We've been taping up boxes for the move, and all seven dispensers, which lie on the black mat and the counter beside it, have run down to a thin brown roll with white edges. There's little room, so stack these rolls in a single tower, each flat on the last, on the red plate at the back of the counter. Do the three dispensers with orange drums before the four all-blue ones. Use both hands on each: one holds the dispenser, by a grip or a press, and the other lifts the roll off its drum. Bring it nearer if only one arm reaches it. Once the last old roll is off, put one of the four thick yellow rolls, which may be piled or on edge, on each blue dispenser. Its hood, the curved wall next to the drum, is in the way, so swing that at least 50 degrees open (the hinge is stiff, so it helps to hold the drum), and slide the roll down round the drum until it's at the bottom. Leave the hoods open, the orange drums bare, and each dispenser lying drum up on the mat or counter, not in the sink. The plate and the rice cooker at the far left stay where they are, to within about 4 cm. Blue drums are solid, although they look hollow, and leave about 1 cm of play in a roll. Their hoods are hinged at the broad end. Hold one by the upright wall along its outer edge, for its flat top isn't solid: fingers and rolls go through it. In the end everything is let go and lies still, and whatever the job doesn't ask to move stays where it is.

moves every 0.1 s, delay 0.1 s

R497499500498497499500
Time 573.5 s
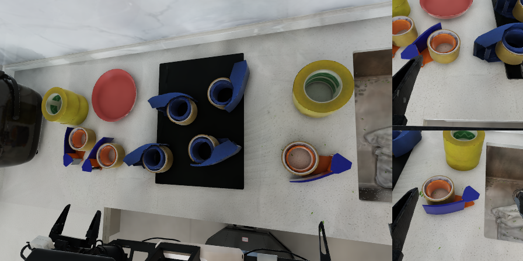C569 R529625222493534594600499508101 L367630215503538592600501497101

R494499500497494497500
R488497500493485494500
R483496500490479492500
R477496501487472489500
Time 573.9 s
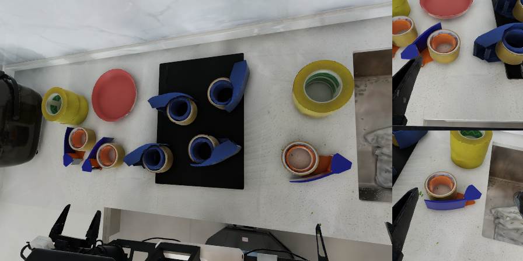C569 R526624222484539591598493521101 L367630215503538592600501497101

R476498501486470485500
R475503501484469483500
R477507502484470481500
R478512503484471480490
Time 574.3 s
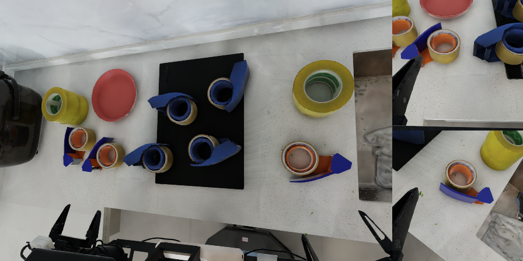C569 R519622222464554576582480553101 L367630215503538592600501497101

R479515504484472479490
R481519505483472479484
R482522506483472478489
R487527509482475479485
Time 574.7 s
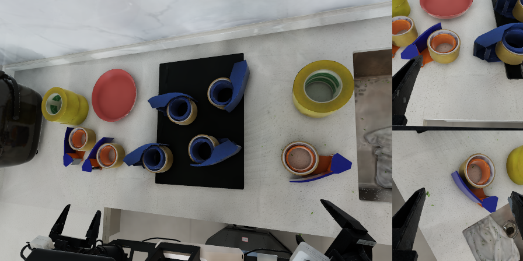C569 R511625223457576550546471584087 L367630215503538592600501497101

R487530508481473480490
R493534511479475482489
R496536513478474485494
R505540518478477489500
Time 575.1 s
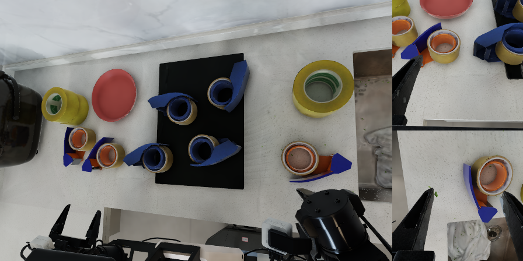C569 R507634226468592520504480598069 L367630215503538592600501497101

R511543520477479493500
R523543524479484499500
R531541526481486505500
R544537527486492509500
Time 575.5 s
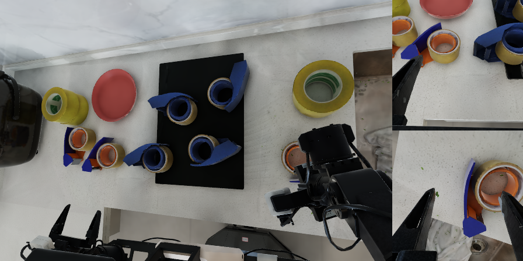C569 R511648236474596486465504594067 L367630215503538592600501497101

R550533527491496513500
R552526520496500512500
R550522515499502511500
R536515508500502508500
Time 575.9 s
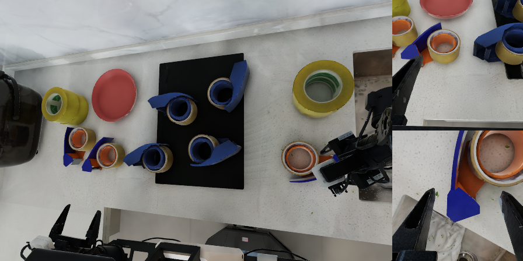C569 R526657246464590477454504589067 L367630215503538592600501497101

R525510504500503505500
R510505500499502503500
R504502500
hold
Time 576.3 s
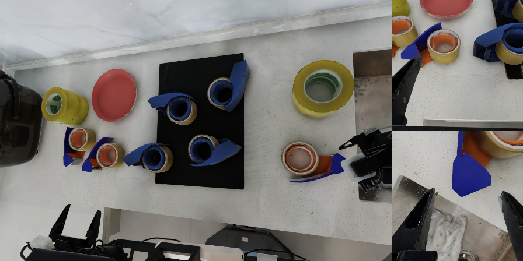C569 R537661249457588479455500590067 L367630215503538592600501497101

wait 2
R496506500
R492512500
R487520498
R484524495
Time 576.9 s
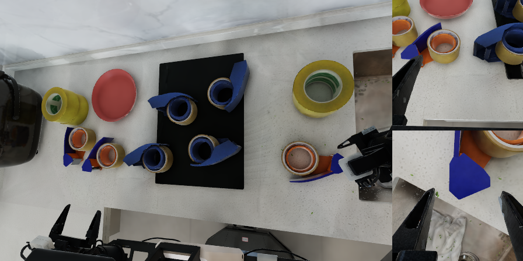C569 R535664250457588479456500590067 L367630215503538592600501497101

R487519494
R490513495
R495507497
R497503499
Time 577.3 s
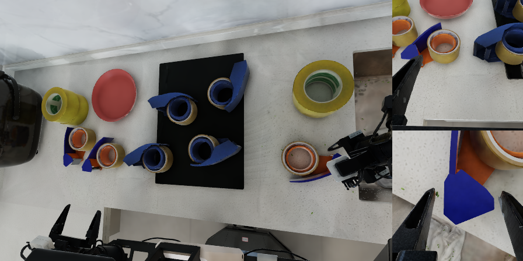C569 R532670248456587479456500590067 L367630215503538592600501497101

R498501499500500501460
R498501500500500501460
R499501499500500500460
R499501499500500500460
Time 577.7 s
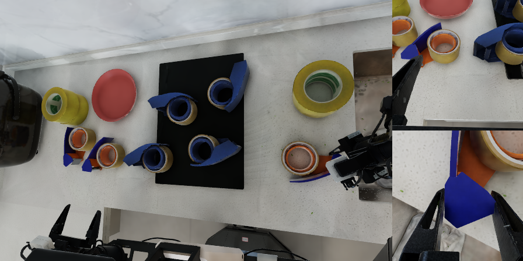C569 R531670248456587479456500590046 L367630215503538592600501497101

R499500499500500500460
R499500500500500500460
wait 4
R500494500 L503499501498503500500
R500487500 L506497502496505501500
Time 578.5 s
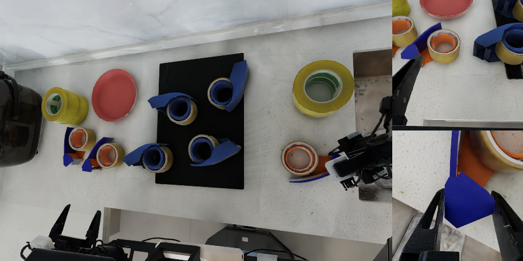C569 R531670248456587479456500590046 L367630215503538592600501496101

R495472499500497500490 L514494506492512501500
R491459499501493500490 L519492509489516502500
R476464498503484500490 L527491513486522502500
R465476495503477500490 L530490515484524502500
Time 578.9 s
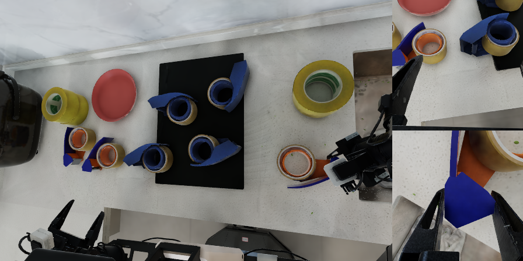C569 R528662246457586474451502587046 L373628218518549585598502478101

R462500492502477501490 L534492518484526502500
R467519492501480501490 L535493519486526502500
R481526493500488500490 L539496519487526501500
R491526494498495501490 L542498518488527501500
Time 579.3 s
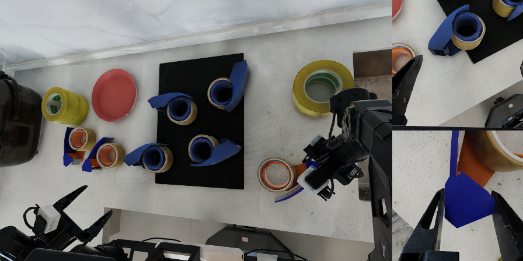C569 R517662244465588467430499571046 L384626224540563566587497450101

R499520497 L543501518489525501500
R501514498 L545502518490524501500
R501507498 L548505517492524500500
R501502499 L550507516493524499500
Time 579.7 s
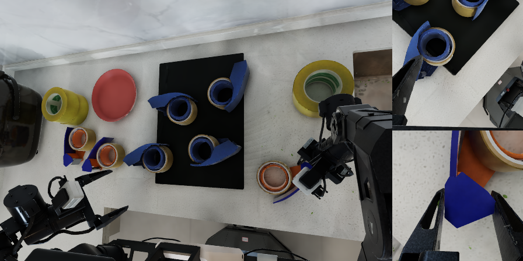C569 R514670243466587465427499568046 L403626233560572536561488422101

L552510513494523499500
L553511512494522499500
L555513509496521498500
L556514509497520498500
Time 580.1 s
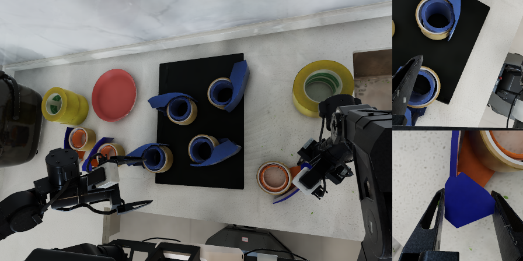C569 R514670243466587464427499568046 L423629238568572510533481408101

L557516505498520497500
L558518504499519497500
L558520500500518497500
L558521498501518496500
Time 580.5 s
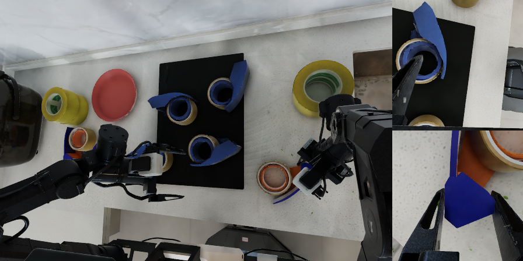C569 R514670243466587464427499568046 L444636242571570490507479402101

L557523496502517495500
L557525496503516495500
L555528495505516495500
L554530495507515494500
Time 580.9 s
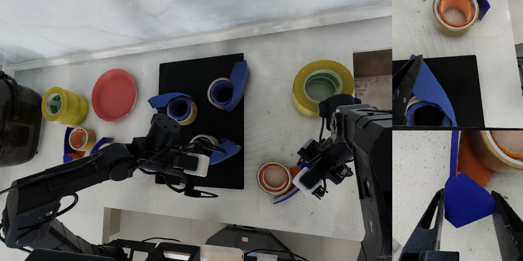C569 R514670243466587464427499568046 L466645242572566477483485403101

L545531496507513495500
L537531497508511496500
L524522499506507497500
L515514500504504498500
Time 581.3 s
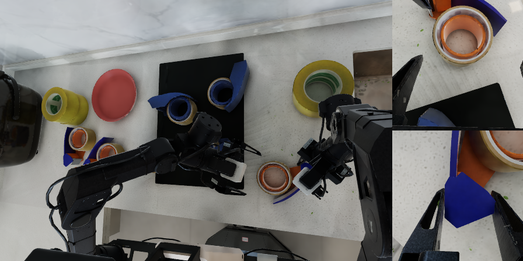C569 R514670243466587464427499568046 L482657241571564472466496406101

L507505501502502499500
L504500501
L502499500
hold
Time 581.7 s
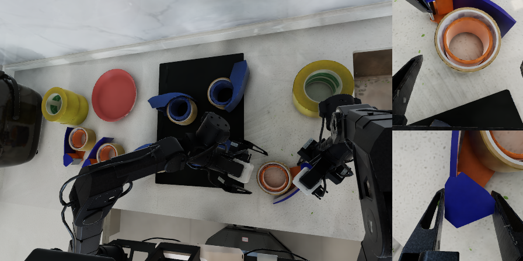C569 R514670243466587464427499568046 L484659242571564472464499407101

hold
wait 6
L505505497
L511511495500501500500
L513515493
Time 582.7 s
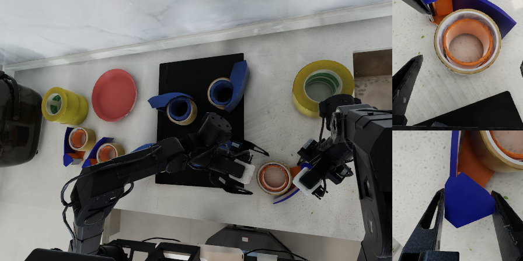C569 R514670243466587464427499568046 L486660241571564471463499407101

L512516494
L511514495
L512513495
L513514496
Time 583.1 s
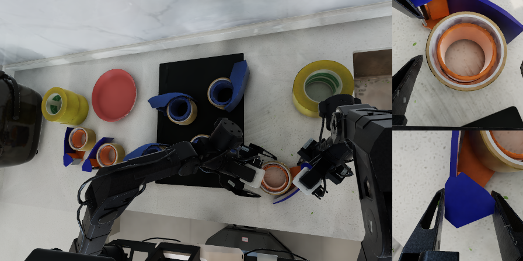C569 R514670243466587464427499568046 L490666238570565470462499408101

L513515496
L512514498
L510512498
L506505500
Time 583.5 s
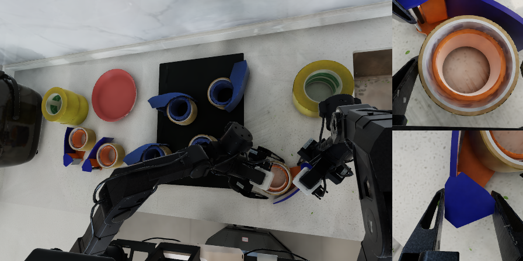C569 R514670243466587464427499568046 L494671237570565470462499408101

L503501501
L502499501500500499460
L501498502500500499460
L500499501500500500460
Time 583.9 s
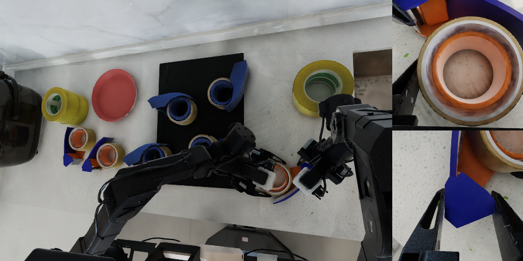C569 R514670243466587464427499568046 L496673237570564470462499408090

L501499501500499500460
L501498501500499499460
hold
hold
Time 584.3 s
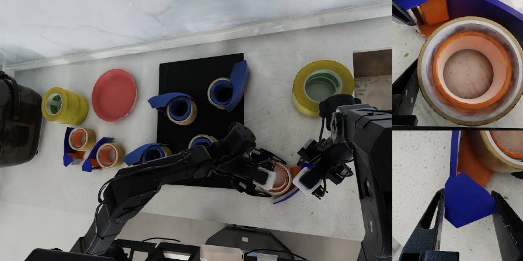C569 R514670243466587464427499568046 L496673237570564470462499408090

hold
hold
L500493501
L500486501
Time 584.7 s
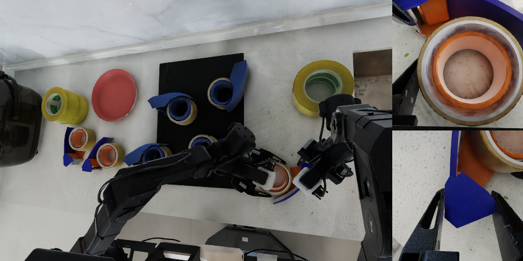C569 R514670243466587464427499568046 L496673237571564470462499408090

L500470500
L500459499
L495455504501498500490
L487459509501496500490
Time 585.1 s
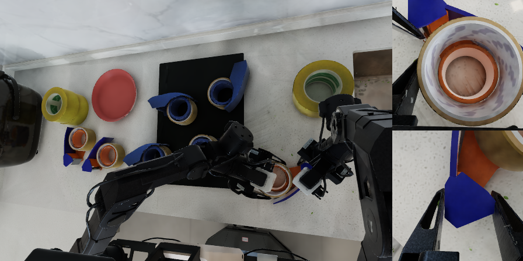C569 R514670243466587464427499568046 L496662237571564471463499407088

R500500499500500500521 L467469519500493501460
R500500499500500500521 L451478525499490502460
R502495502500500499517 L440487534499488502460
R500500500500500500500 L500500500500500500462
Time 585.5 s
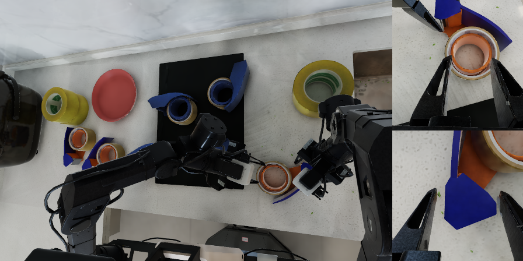C569 R514670242466587463427500568064 L484649244574564479472501404030

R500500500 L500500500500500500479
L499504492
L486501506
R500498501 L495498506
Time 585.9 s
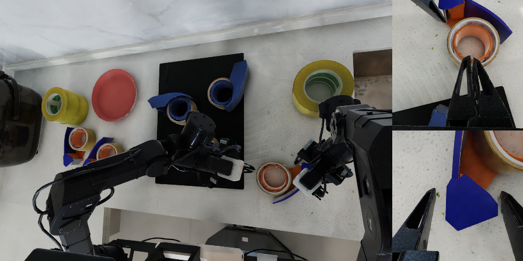C569 R514671242466586463426500568065 L482649244574564479473500404000

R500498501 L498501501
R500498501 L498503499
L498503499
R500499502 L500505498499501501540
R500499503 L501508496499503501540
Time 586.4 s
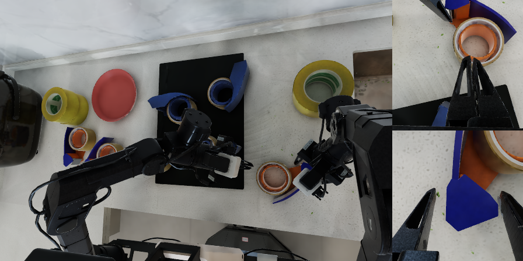C569 R514671242466586463426500568065 L481647246575563481475502403000

R500499503501500499460 L502513494499504501540
R500499502500500499460 L504514494499505501540
R500499501500500499460 L505516494499506501540
R500500501500500499460 L505516494499506501540
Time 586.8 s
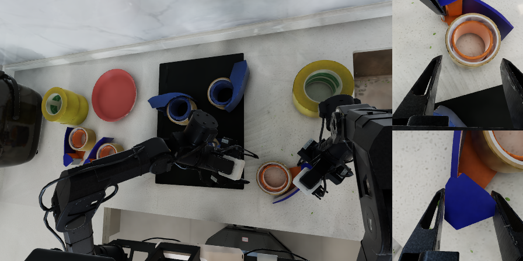C569 R514671242466587463426500568046 L482652244573564476469500405067

R500500500500500500460 L505516493499505501526
R500500501500500500460 L505515493500505501511
R500500501 L508516493500504501500
L512516491
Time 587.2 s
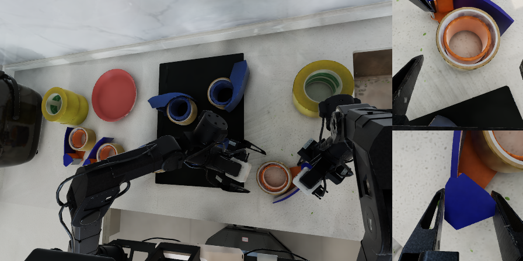C569 R514670242466587463427500568046 L484658242571565471463499407100

L514516490
L514516490
L513516493
L512515494
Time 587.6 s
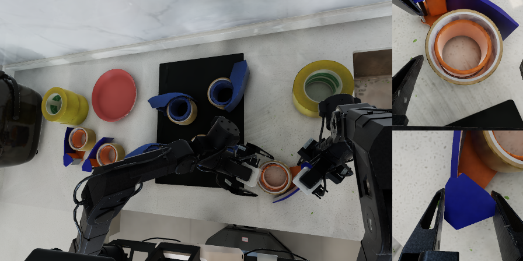C569 R514670243466587463427500568046 L488665239570565470461499408100

L513515495
L514515495
L513514496
L511512496
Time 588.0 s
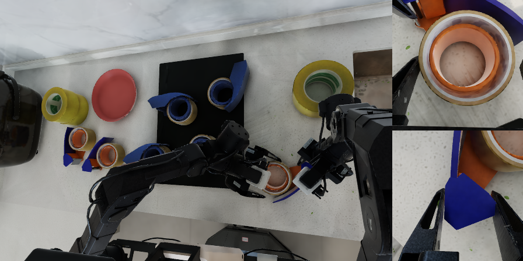C569 R514670243466587463427500568046 L492670237570565470461499408100

L507506499
L503501500
L502498500500499500460
L501499500500499500460
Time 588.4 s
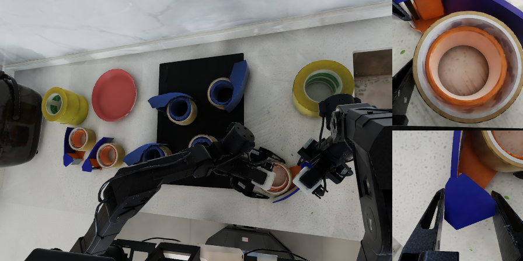C569 R514670243466587463426500568046 L495674237570565470461499408095

L501499499500500500460
L501498499500500499460
L501498499500500499460
hold
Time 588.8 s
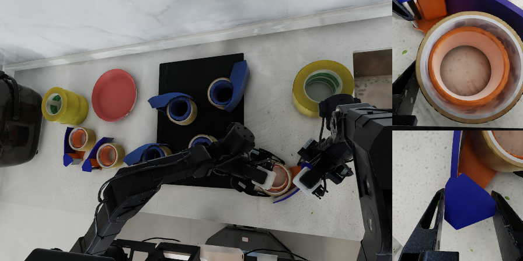C569 R514670242466587463426500568046 L495673237570565470462499408091

hold
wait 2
L500493500
L500486500
L500471500
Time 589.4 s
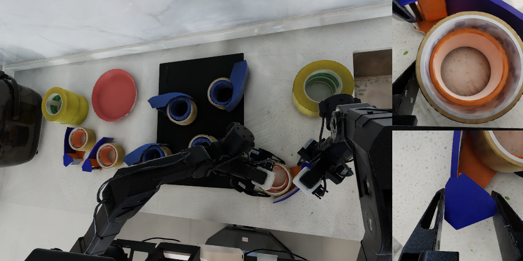C569 R514670242466587463426500568046 L495672237570564470462499408091

L500461500
L494457505501498500490
L488459508501496499490
R500500499500501500521 L467469518500493500490
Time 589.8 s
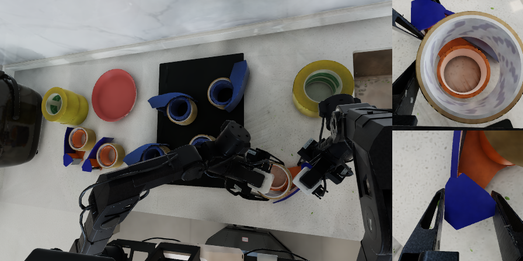C569 R514670242466587463426500568046 L495660237570564470462499407090

R500500499500501500521 L450478525500491501490
R502494502500500500517 L438485534500489501490
R505489504 L436488534500489500490
R510478510 L436492532499489500490
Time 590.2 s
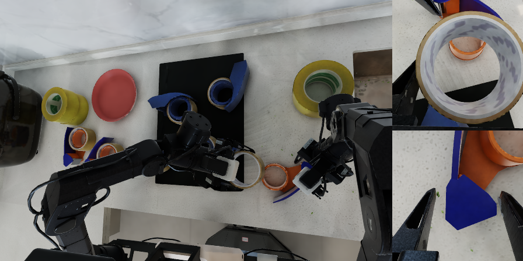C569 R514670242466586463427501568065 L479649244573564478472499404090

R514469514 L436495532499488501490
R515464517 L436498533500488501490
R515464517 L436498533500488500490
R512473513 L436500533500487501490
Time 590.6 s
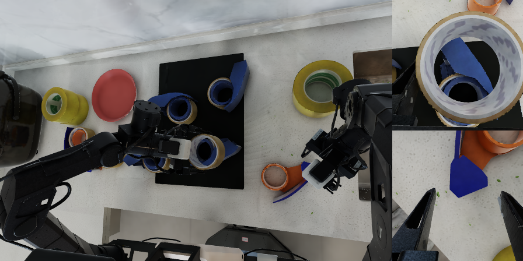C569 R518660246466586462426501568065 L454646255576564488486498401090

R510481509 L436501533500486501490
R506491504 L437502532500487501490
R503497502 L437503533500486502490
L437505533499486502490
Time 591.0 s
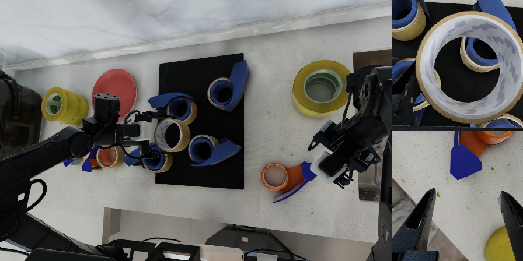C569 R521652250466586463427500568065 L427646268577564503505499400090

L438506533499486502490
L438508536499486502490
L439509537500486502490
L438511537499486502490
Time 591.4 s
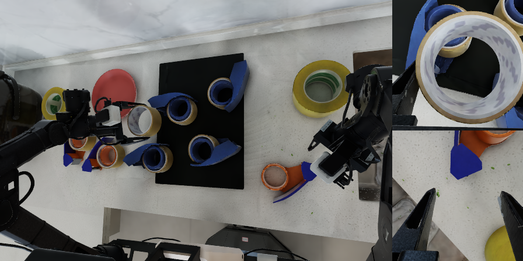C569 R521652250466587463427500568065 L407647278575565514520498402090

L439511537499486502490
L440514539500487502490
L441515538500487502490
L441519538499487502490
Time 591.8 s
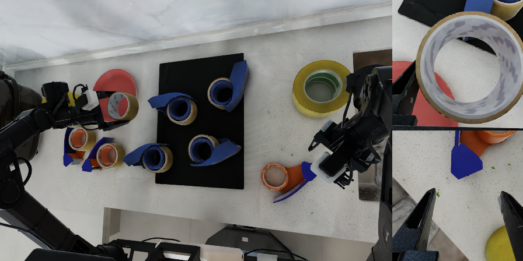C569 R521652250466587463427500568065 L381652293569567528539498408090

L442521538499487502490
L451527533499489502490
L459530527499490501490
L475526516499493500490
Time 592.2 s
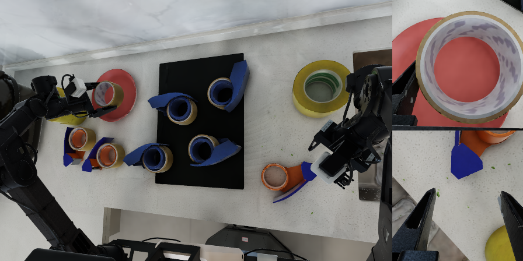C569 R522652250466587463427500568065 L362660306562569538553498415090

L485521508500496501490
L493510503
L496503501
L497502500
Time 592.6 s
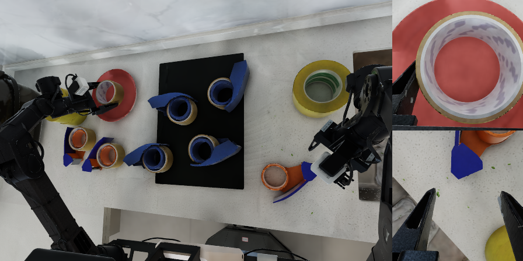C569 R522652250466587463427500568065 L357667309560569540557498418090

L497501500
L497501500
L497501500
L497501500
L498501499
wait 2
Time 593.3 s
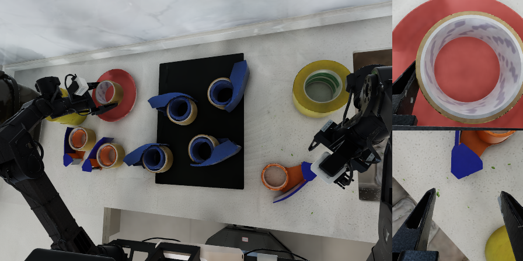C569 R522652250466587463427500568065 L356667309560569540557498418090

hold
L498504501
L496508501
L495514501
L495517501
L498514501
L500510501
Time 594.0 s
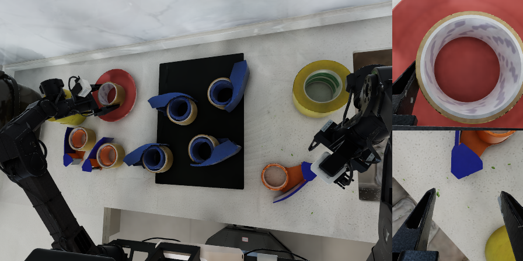C569 R522652250466587463427500568065 L355673309559570540558498419090

L501505501
L501502500
L501502500
L501502500
L501502499
L501503499
L501502500
L501502500
L501502499
L500502499
hold
hold
L500502499
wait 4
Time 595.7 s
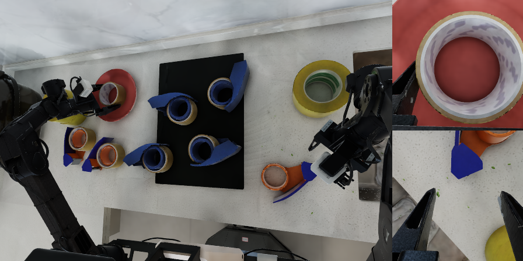C569 R522652250466587463427500568065 L354674309560569541558498418090

L500501500500500500514
L500501500500500500511
L500501500500500500509
L501495501
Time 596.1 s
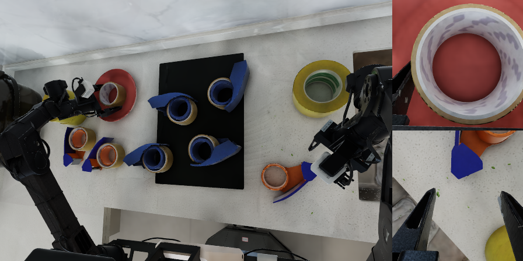C569 R522652250466587463427500568065 L354676308559570540558497418099

L501492503
L501493502
L500496501
L496493498
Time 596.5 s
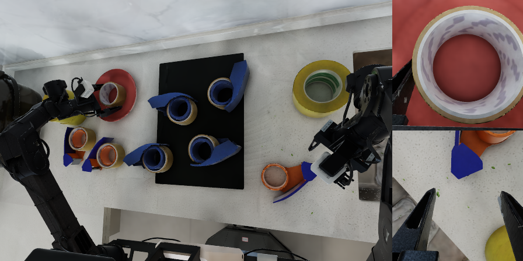C569 R522652250466587463427500568065 L354675309559570540558498418100

L493489496
L485479491
L479471488
L480468487500498501500
